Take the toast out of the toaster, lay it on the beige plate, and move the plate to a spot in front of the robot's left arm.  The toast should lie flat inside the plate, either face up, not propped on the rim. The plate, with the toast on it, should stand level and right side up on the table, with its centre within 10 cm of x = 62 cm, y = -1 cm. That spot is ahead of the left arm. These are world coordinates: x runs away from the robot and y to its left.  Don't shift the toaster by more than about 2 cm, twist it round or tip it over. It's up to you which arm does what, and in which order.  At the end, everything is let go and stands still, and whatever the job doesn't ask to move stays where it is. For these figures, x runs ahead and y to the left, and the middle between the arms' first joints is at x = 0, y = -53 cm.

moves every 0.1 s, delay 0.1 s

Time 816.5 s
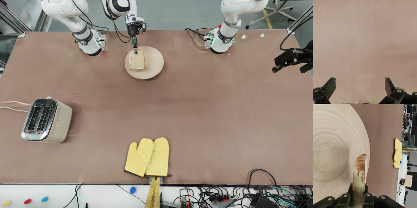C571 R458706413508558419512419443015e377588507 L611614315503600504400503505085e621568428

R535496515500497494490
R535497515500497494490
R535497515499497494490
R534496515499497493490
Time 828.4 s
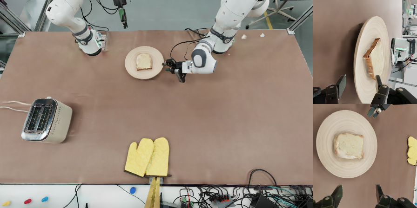C571 R444673436510579439513439422059e324579484 L505721397419547535457412519054e598583406

L484515505
L487512503
L488511503
L490509503
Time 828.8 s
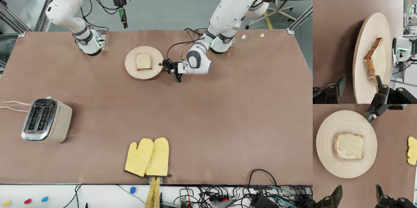C571 R444673436510579439513439422059e324579484 L500725399419547535457412518054e595587404

L491508503499500498484
L492508503499500498484
L493507503499500498484
L493507503
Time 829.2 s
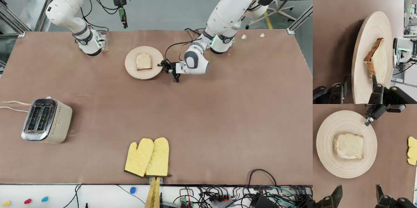C571 R444673436510579439513439422059e324579484 L498726400419547535457412518039e593588403

L493507502
L494507502
L496506501499501498462
L498504500499501498462
